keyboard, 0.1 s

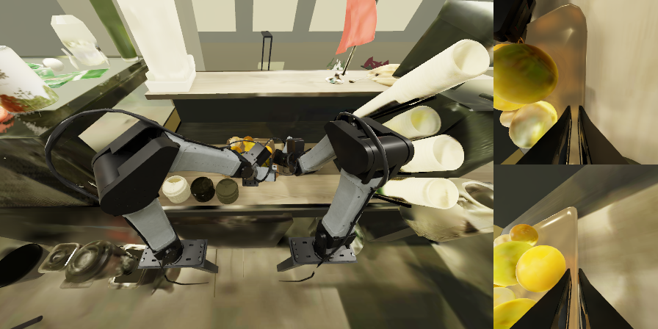R 147 532 512, -30 56 77, 88 48 0, 12. L 30 517 375, 19 84 50, -1 51 -86, 12. Camera 553, 0 76 65, 100 0 0

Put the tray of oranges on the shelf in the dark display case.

R> x1 L> x1
